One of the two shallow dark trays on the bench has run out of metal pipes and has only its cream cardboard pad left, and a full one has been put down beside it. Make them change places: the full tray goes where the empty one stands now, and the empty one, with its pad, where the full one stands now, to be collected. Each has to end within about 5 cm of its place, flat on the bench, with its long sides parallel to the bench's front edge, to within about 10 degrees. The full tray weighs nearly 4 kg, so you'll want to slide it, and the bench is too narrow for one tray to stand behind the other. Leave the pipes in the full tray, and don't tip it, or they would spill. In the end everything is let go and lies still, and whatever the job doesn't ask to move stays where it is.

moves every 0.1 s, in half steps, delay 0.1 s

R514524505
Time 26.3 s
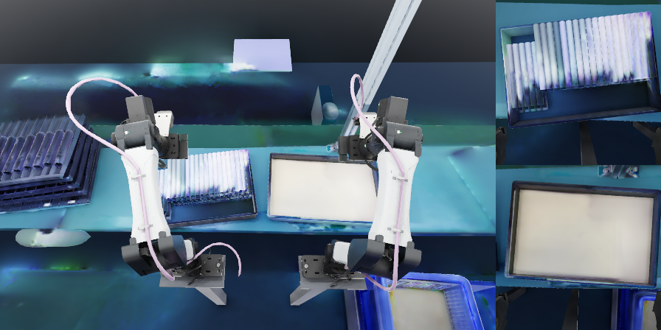C559 R577674368500589545600499502090 L441672370501589546600499500090

R529546509500502503500
R542566513500500503493
R545562518506498502493
R543558524509496502493
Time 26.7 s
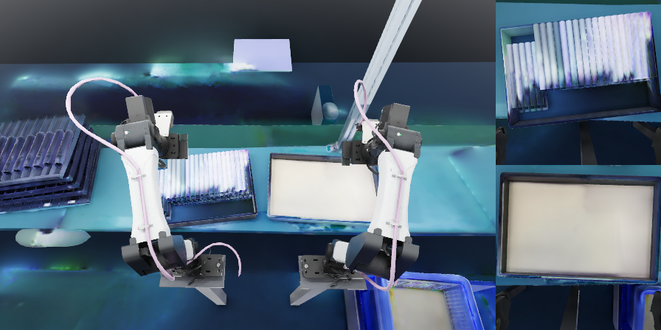C559 R582684368501591541600500498085 L441672370501589546600499500090

R542558528511494502500
R542558531511494502494
R543562533510494504500
R543564533510494504494
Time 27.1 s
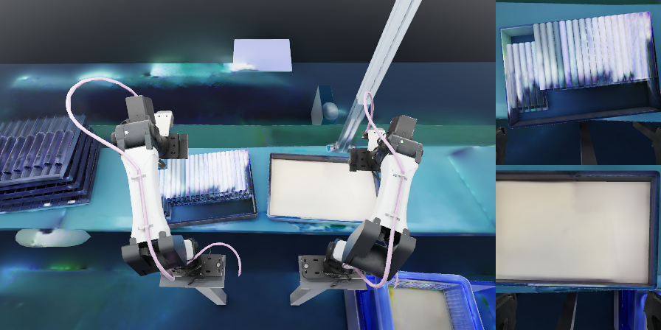C559 R590695370500591542600501497078 L441672370501589546600499500090

R545564531510494504500
R545564531510494504495
R545564531509494502500
R545566531509494502494
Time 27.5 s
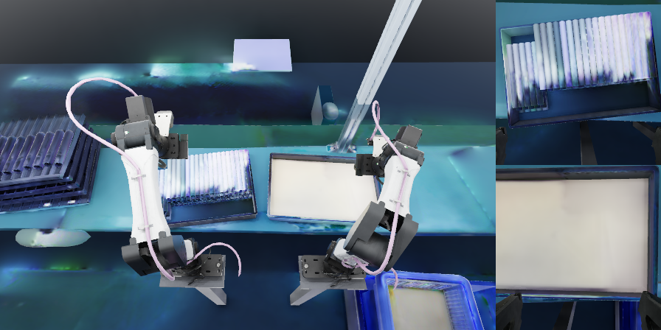C559 R598707372499590543600504496071 L441672370501589546600499500090

R545566531509494502500
R546566530510494504495
R544566528510494504500
R546566527509494502494
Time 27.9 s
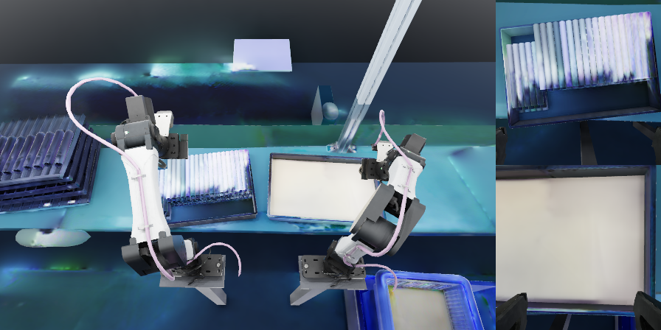C559 R606719375497590543600505495065 L441672370501589546600499500090

R543566527509494502500
R544568525509496502494
R544570525507496504500
R545570524507496504495
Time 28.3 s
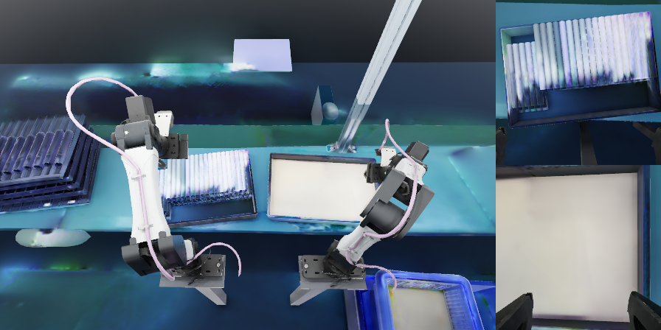C559 R614731378497590544600506495058 L441672370501589546600499500090

R544568525509496505500
R547562528510496504494
R552558532511496502500
R556556536511496499494
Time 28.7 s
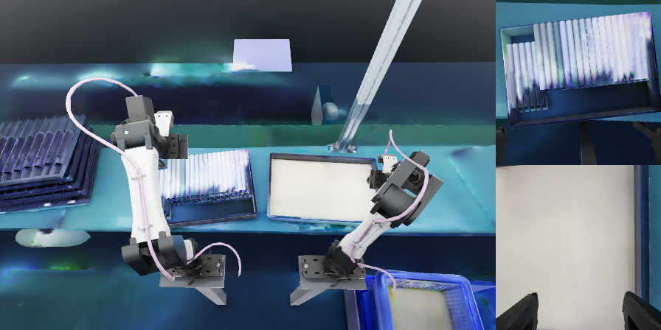C559 R620745379494590543599510493051 L441672370501589546600499500090

R555556535511496499500
R537534527510496501500
R531530525510496501500
R530526524509496502500
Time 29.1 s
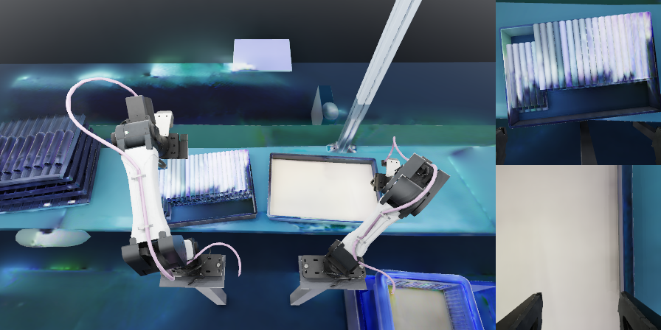C559 R627755382494589544599510493047 L441672370501589546600499500090

R531532525509498502500
R522528517507498504500
R515522513506498505494
R514516512506496505494
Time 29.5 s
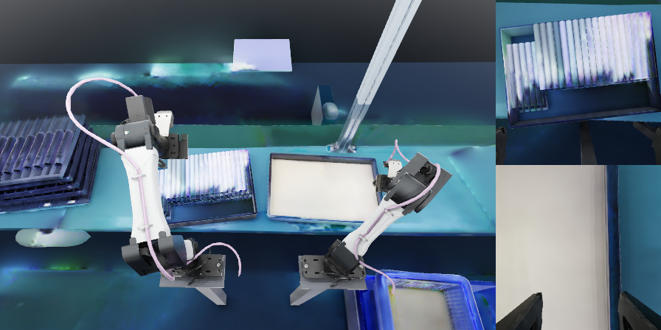C559 R631760384495589546599510493045 L441672370501589546600499500090

R515516513506496502500
R512516511505496504500
R508518509503496505500
R509516511503498505500
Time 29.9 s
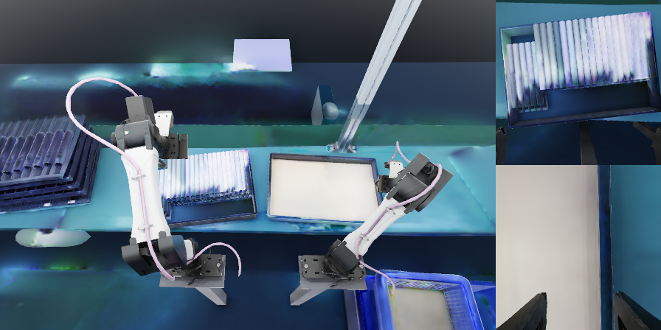C559 R634762385495588546599510493041 L441672370501589546600499500090

R508516509505498504500
R506514508505498504500
R502508507503498505500
R502504507503496505500
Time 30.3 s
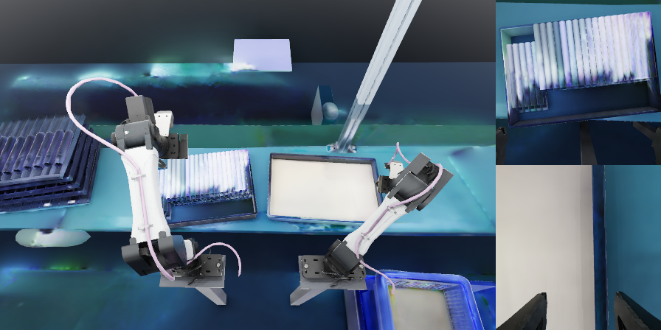C559 R635765385495588546599510493041 L441672370501589546600499500090

R500502506503496505500
R499502504503496505500
R494506500502498507500
R493506499502498507500
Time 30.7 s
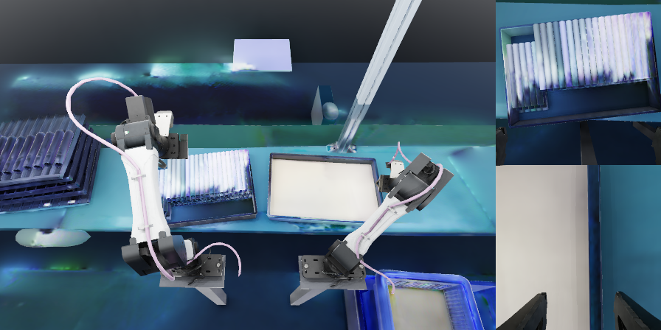C559 R636764386495588547599510493041 L441672370501589546600499500090

R493504499
R496500502
hold
hold
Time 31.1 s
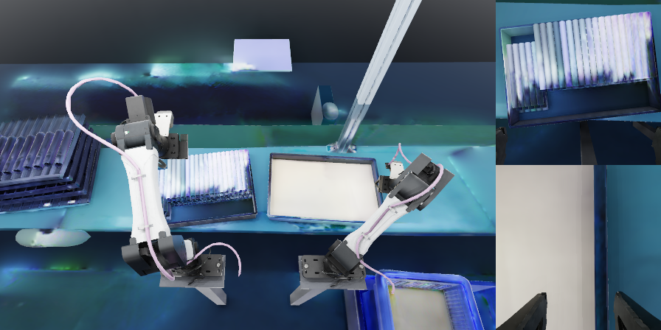C559 R635765386492587548599512494041 L441672370501589546600499500090

hold
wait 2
R507518498
R514536499
R516554500
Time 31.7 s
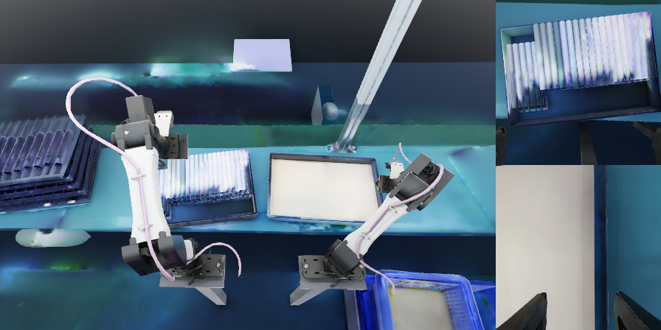C559 R635766386491587548599513494041 L441672370501589546600499500090

R516560500
R513556503
R513548509505498494500
R515532510505498494500
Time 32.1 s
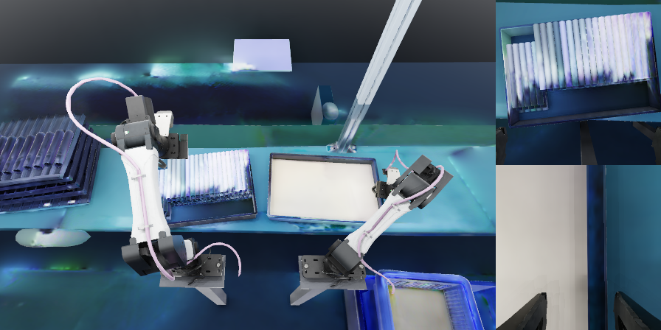C559 R636777385489588546599515494041 L441672370501589546600499500090

R515520510507500492500
R513512509505500494500
R512512508505500494500
R508510507
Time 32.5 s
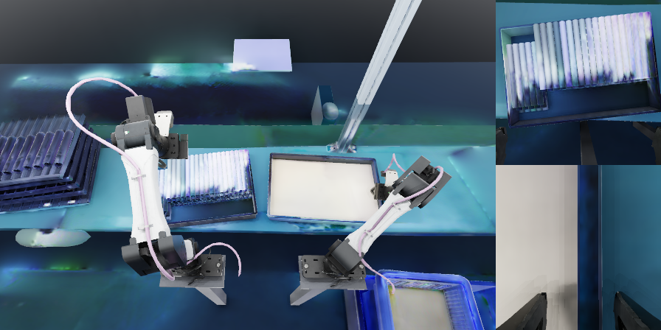C559 R637781385490588547599514495041 L441672370501589546600499500090

R506506505
R509500505
R509496505
R507498504
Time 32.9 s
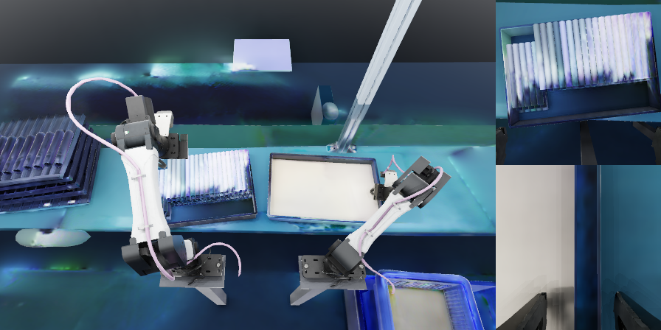C559 R637782385491588547599514495041 L441672370501589546600499500090

R505498504
R503500503501500498460
R502500501500500500460
R500500500500500500481
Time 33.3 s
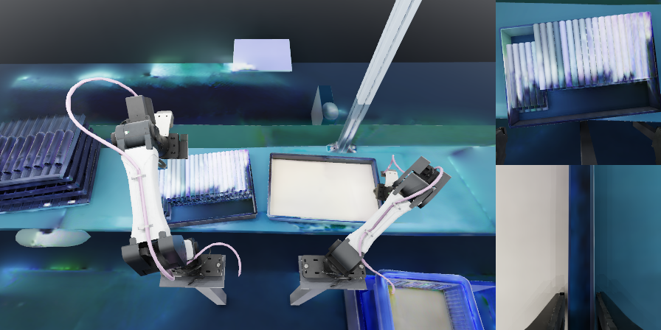C559 R638782386492587548599512495015 L441672370501589546600499500090

R498500499500500500489
R498500499500500500489
R498500499500500500489
R497480500497498513490
R496458499495494524490
R496436499494492537490
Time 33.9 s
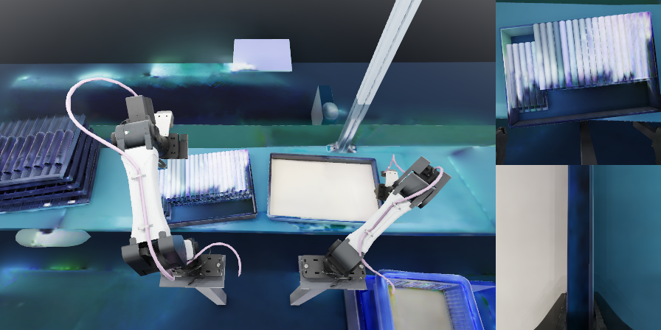C559 R638782386491588547599513496012 L441672370501589546600499500090

R490418496494490546490
R473400492495492554490
R457388491497492558490
R443410492499496552490
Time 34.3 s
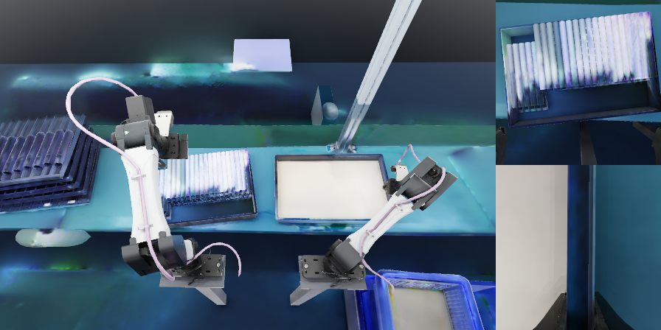C559 R645774387482589542598520500013 L441672370501589546600499500090

R437434493500498545490
R431456490500500543490
R429460490500502543490
R430460495500504543490
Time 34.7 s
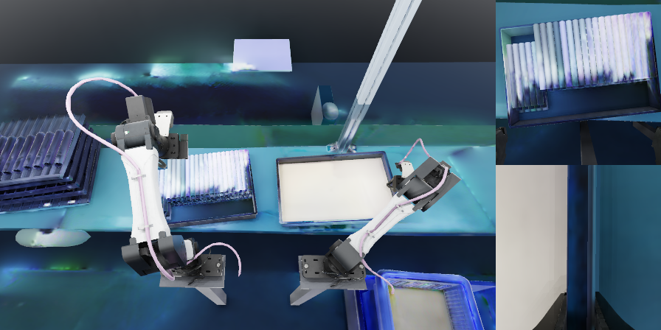C559 R646769387478589541597522503013 L441672370501589546600499500090

R433460494500506543490
R435460496500508543490
R435462496500508543490
R436464494501508541490
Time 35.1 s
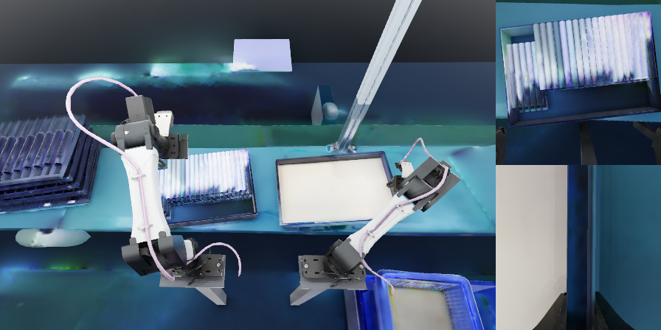C559 R646768386477589540597523504013 L441672370501589546600499500090

R439466497503508540490
R445466499504506535490
R451466502505504531490
R459468504507500525490
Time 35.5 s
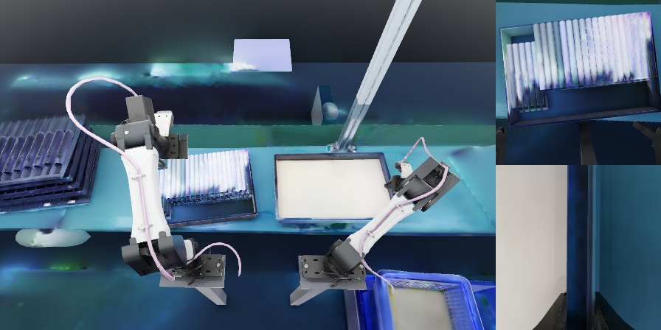C559 R642768385472588538595531500013 L441672370501589546600499500090

R469472505508500518490
R478474507508498512490
R485478508509498508490
R486486507509498508490
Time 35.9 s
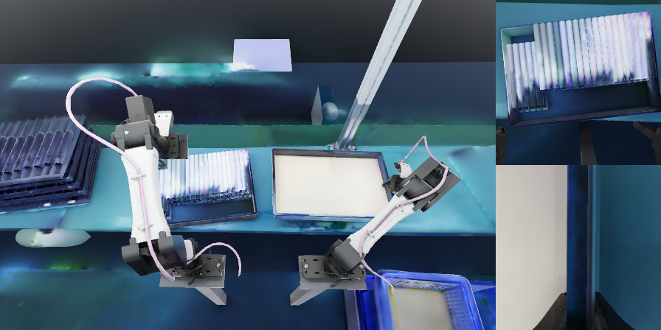C559 R640765385467586539593536499013 L441672370501589546600499500090

R485492505508498509490
R483496504505498510490
R482496505505498510490
R484496476505502512490
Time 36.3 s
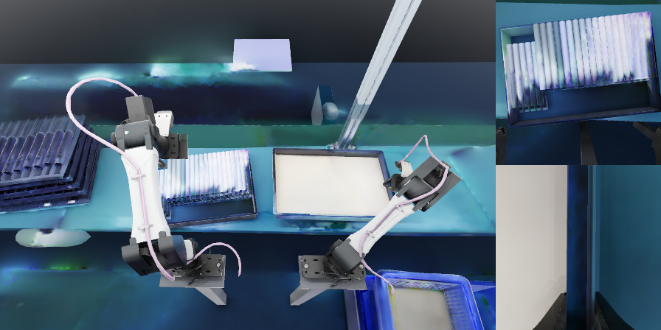C559 R640764385468586539594535499013 L441672370501589546600499500090

R487498446505508515490
R488498423505512518490
R499494414507516517490
R510492421508516512490
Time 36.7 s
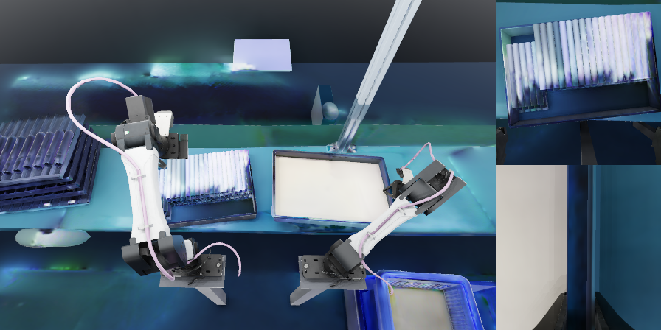C559 R639765376465585539592540495013 L441672370501589546600499500090

R511490427509516511490
R513492431511516509490
R511496430509516511490
R515498428508516512490
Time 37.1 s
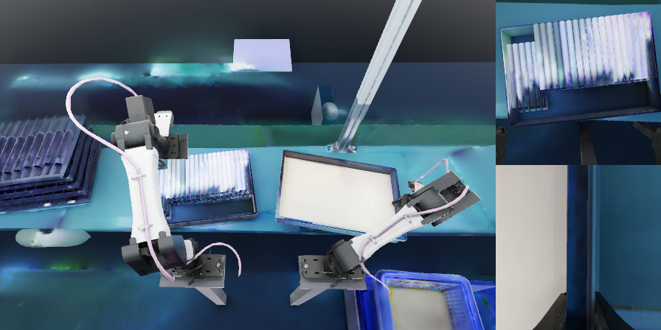C559 R644764363469584544590541486013 L441672370501589546600499500090

R519498429505516512490
R520500432505516512490
R520500432504516514490
R520500435504518517490
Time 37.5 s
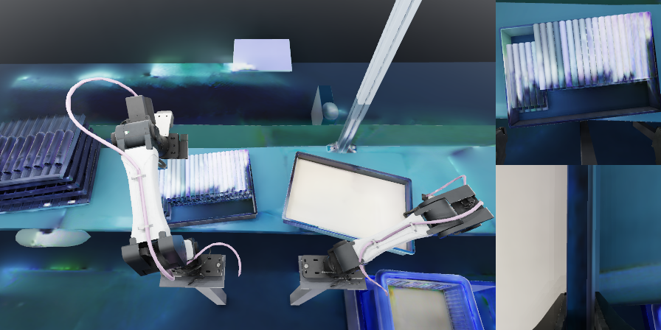C559 R653764351475584548589539478013 L441672370501589546600499500090

R518504434503518521490
R517510435501520523490
R513520437502522525490
R509530441503524527490
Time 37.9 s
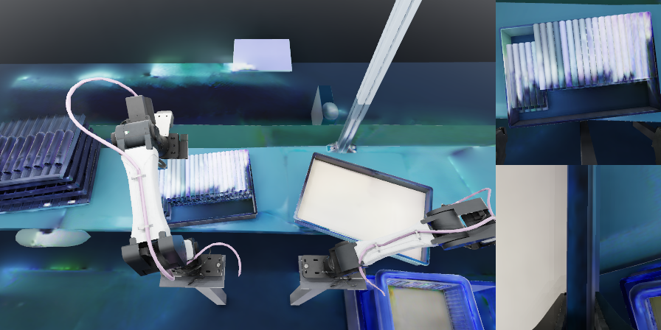C559 R665760340485584552589535469013 L441672370501589546600499500090

R509534444505528528490
R517532451506532527490
R525528456507536525490
R534524464511540523490
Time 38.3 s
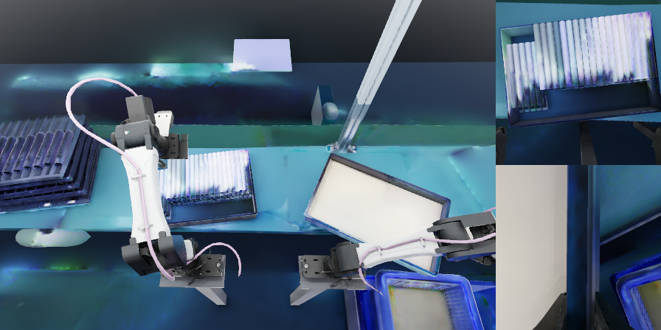C559 R673760329492584553585534459013 L441672370501589546600499500090

R542522468513544522490
R548520476515546519490
R557520484517548515490
R571516495517550507490
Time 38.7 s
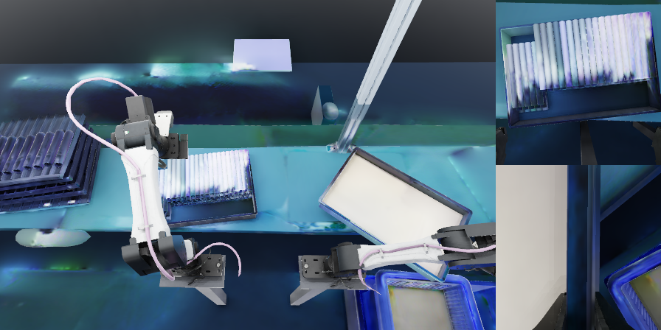C559 R683759322501584555575536444013 L441672370501589546600499500090

R584512504520552502490
R593504518521556494490
R602496529523556489490
R604488546523556483490
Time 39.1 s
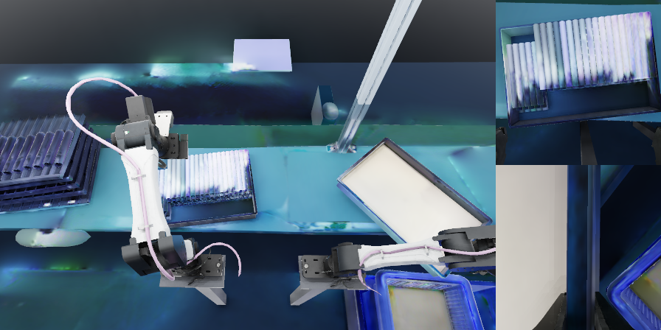C559 R692759320514583555560537429013 L441672370501589546600499500090

R604478557523554477490
R600464574519550472490
R609442582516548464490
R621416580517550454490
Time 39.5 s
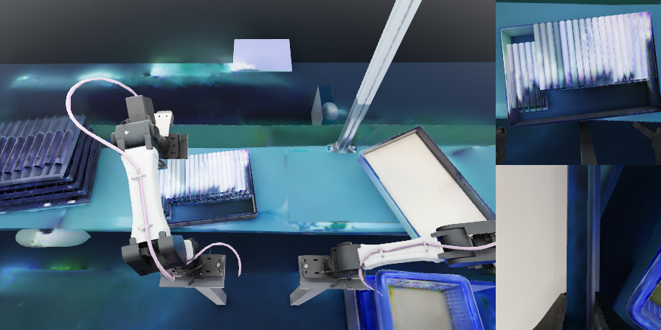C559 R697763327523581553539543418013 L441672370501589546600499500090

R622404552514538448490
R625392524515528444490
R622388509513518440490
R619390501513512440490
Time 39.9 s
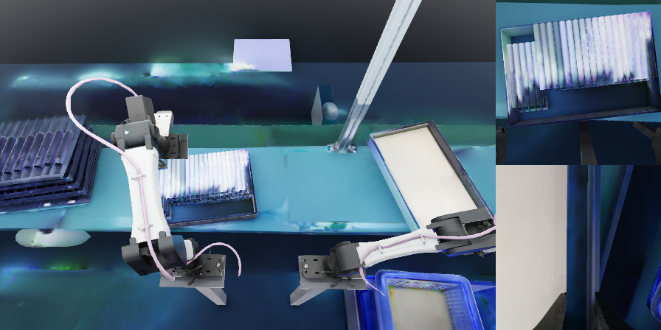C559 R697766336527583549524544413013 L441672370501589546600499500090

R616392504510508440490
R614394507509506438490
R611396510509504438490
R623390533511514435490
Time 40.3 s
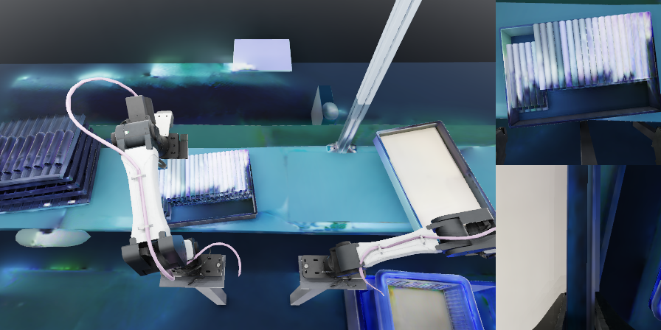C559 R699763334530582548521543413013 L441672370501589546600499500090

R611406534510512440490
R611424547513522442490
R606440558512528444490
R597478553505524449490
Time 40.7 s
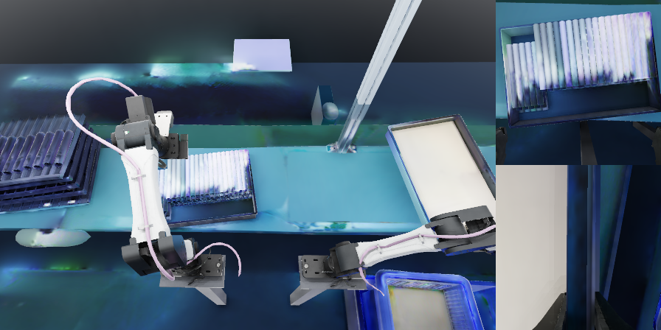C559 R706757336541578547518544412013 L441672370500589546600499500090

R588508540498520453490
R571536517492516464490
R555560498484514476490
R543576487478514483490
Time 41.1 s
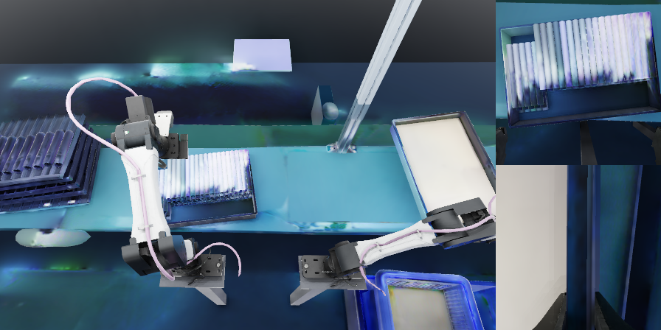C559 R706759342544579543513541410013 L441672370501589546600499500090

R536578483475514486490
R549550493482510479490
R554538502484506476490
R559528509488502474490
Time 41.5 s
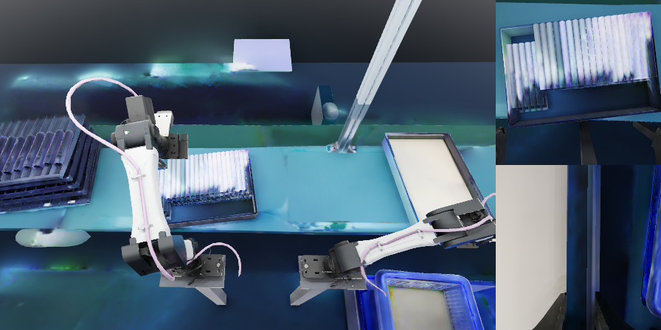C559 R699772337534589529503530405013 L441672370501589546600499500090

R563526513491500471490
R559530509488500471490
R550542504487500475490
R545548500486500477490
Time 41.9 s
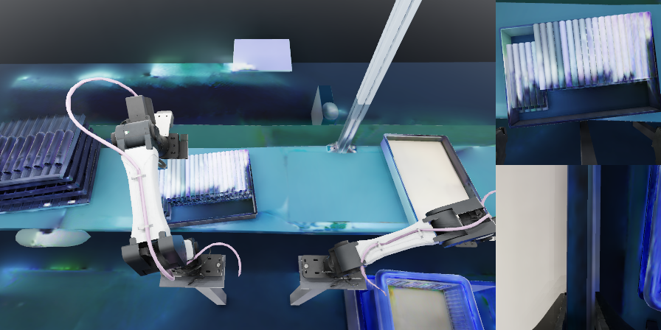C559 R699772338532591528502529404013 L441672370501589546600499500090

R541552496483500477490
R538558493482500479490
R534562492480500480490
R530566490479500482490
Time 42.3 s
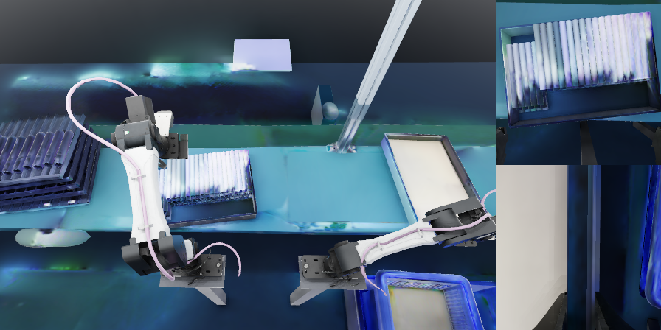C559 R699772339531591528501529404013 L441672370501589546600499500090

R527568487478500483490
R527570484476500485490
R530568484476498482490
R529568483476498482490
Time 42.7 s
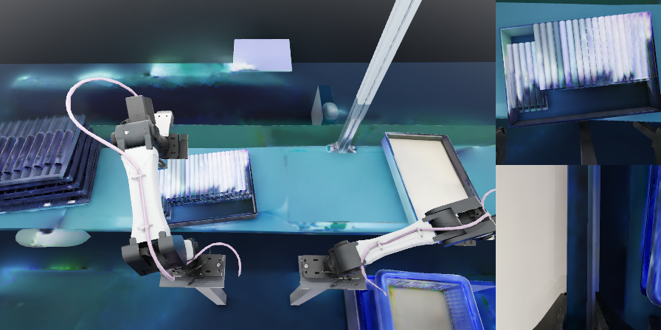C559 R699773339530591528501529404013 L441672370500589546600499500090

R529568483476498482490
R529568483476498482490
R529568483476498482490
R526564480476500482490
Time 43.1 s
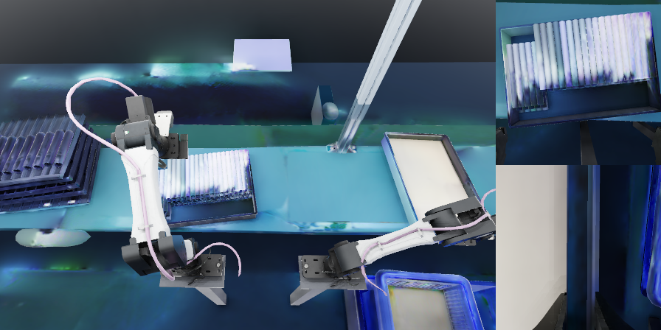C559 R699774340530591528501529404013 L441672370501589546600499500090

R524554476478502483490
R529534470479504482490
R531520468477504480490
R531508468478504483490
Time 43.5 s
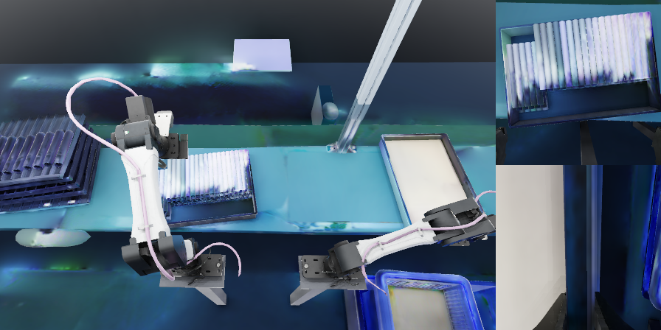C559 R698780341530591528503529404013 L441672370501589546600499500090

R528502471479502484490
R524500470481504486490
R519500472484504488490
R515500473485504492490
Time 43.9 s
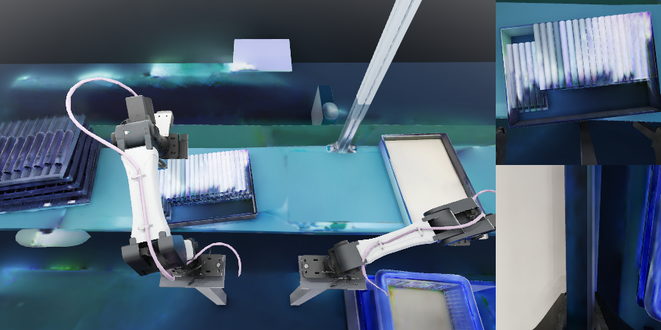C559 R700781341534591525505525403013 L441672370501589546600499500090

R508502475490506496490
R502504480493504499490
R498504485496504502490
R496506486497504503490
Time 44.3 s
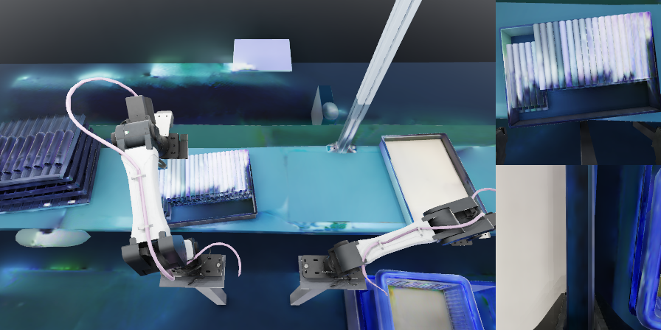C559 R702780340537590522506521402012 L441672370501589546600499500090

R495506488497504503490
R494506489499504504490
R495506490
R494506492
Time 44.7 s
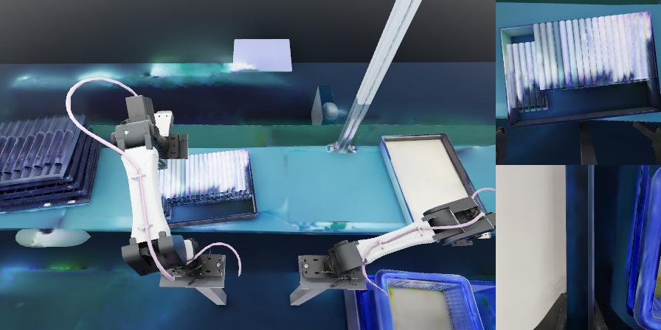C559 R702780340538590521506520402012 L441672370501589546600499500090

R494506492
R494504492
R495504493
R494504495
R494504498
